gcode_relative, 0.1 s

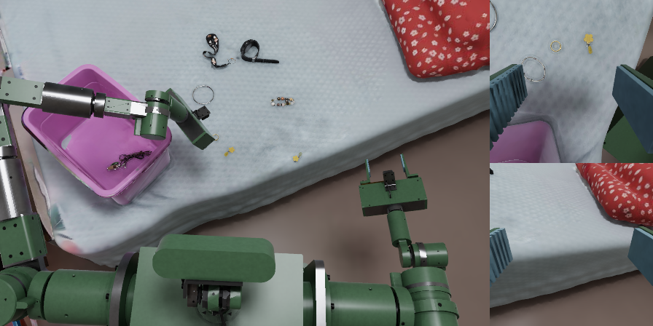R 396 -409 158, 94 -2 -33, 9 -95 31, 86. L 461 91 170, 19 -24 -95, -77 -64 1, 64. Camera -42 -31 1237, 36 0 -93, 4 -100 2

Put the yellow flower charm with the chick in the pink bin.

T2 G91 G1 X1.5 Y-13.9 Z-22.5 A0.6 B0.4 C0.6 S64.1
